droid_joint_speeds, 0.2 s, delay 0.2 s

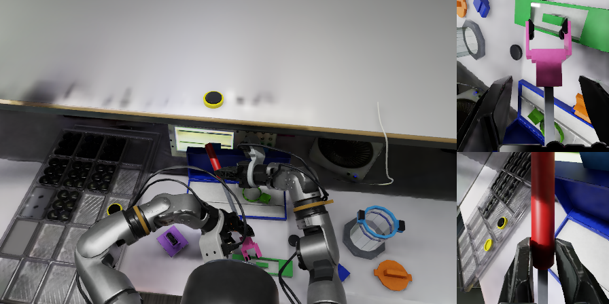R joints -77 -16 15 45 60 65 24, 388 63 145, 25 86 -45, 57 -50 -64, 18. L joints -74 60 -67 -9 2 -33 -50, 246 -1 98, 0 -68 -74, -11 73 -67, 54. Camera -23 10 820, 57 5 -82, 10 -99 1

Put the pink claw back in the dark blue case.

[0.00, 0.00, 0.00, 0.00, 0.00, 0.00, 0.00, 1.00, 0.04, -0.12, -0.03, 0.05, 0.10, 0.04, 0.05, 0.33]
